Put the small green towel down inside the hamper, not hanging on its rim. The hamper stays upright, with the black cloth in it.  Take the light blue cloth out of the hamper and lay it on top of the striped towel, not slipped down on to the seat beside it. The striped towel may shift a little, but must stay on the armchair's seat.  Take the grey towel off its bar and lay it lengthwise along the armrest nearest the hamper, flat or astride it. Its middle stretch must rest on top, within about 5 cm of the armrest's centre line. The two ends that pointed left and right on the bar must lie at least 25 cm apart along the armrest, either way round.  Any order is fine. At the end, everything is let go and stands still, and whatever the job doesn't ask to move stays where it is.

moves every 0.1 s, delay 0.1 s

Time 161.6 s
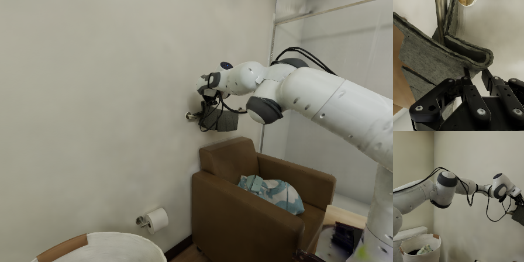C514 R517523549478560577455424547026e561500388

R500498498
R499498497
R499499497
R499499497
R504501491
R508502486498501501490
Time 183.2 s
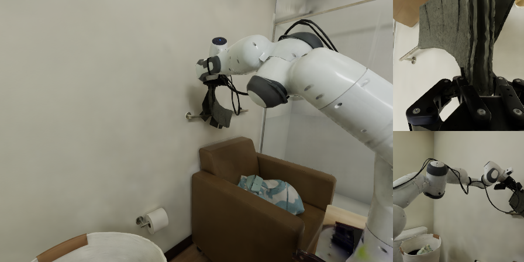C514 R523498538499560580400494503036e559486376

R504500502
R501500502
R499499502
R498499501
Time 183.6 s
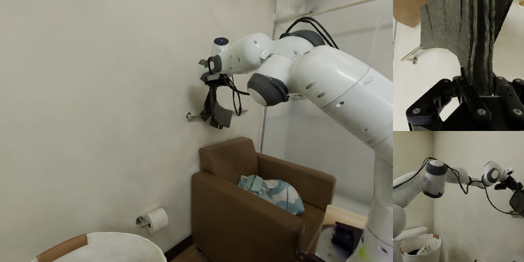C514 R525498538499559581400493504036e559486376

R498499501
R498499501
R499499501
R499499502
R499499502
R499499502
R499499502
R501483497498495498490
R504467492496489497490
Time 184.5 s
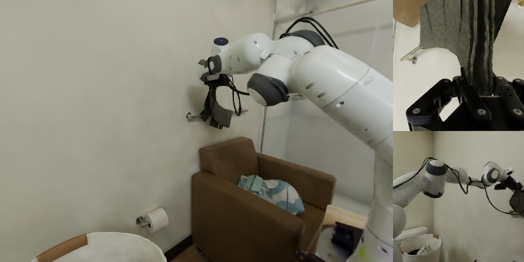C514 R524498538499559581400494503036e560484376

R507453487494485496490
R509445482492482496490
R509442478491481497490
R508444476491480497490
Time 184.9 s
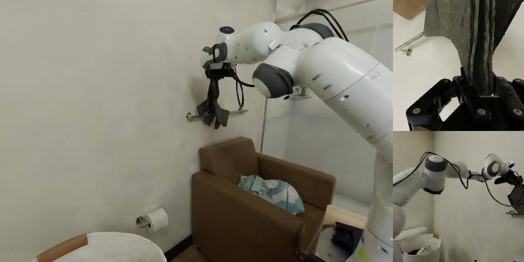C514 R527483535491562578401499489036e565479376

R507448473492481497490
R507452472493481497490
R507459468492481497490
R508464465492480497490
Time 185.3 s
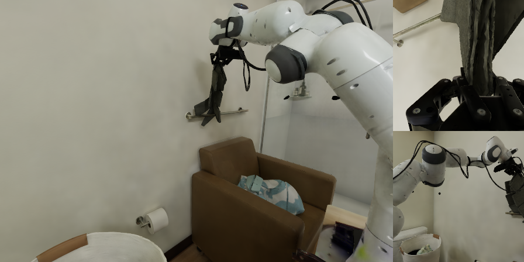C514 R530466527480567572404501472036e574471375

R510475464491481497490
R511485465491482497490
R509493469491484498490
R505500479493489499490
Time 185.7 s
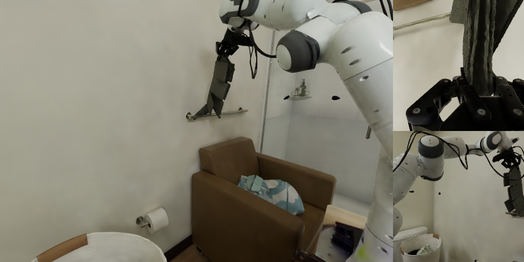C514 R534457517471572563410502456036e580466373

R504505483494491499490
R503508485494492498490
R503510485494492498490
R504509486494492499490
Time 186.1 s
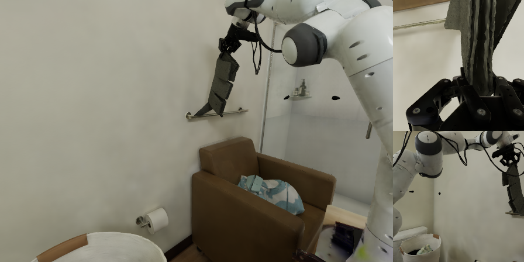C514 R535456513468575558414503449036e582464372

R505508487495493499490
R505507487495494500490
R505508487494494500490
R504509487494494500490
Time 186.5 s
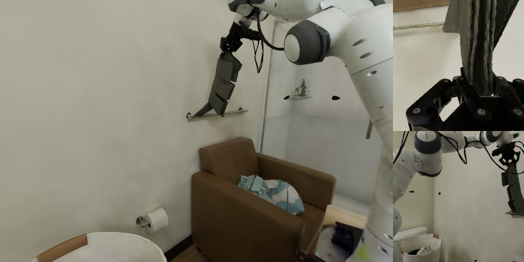C514 R537456510466576555417503445036e583463372

R504509490495495500490
R502509493496497501490
R501509495496498501490
R500510496496498501490
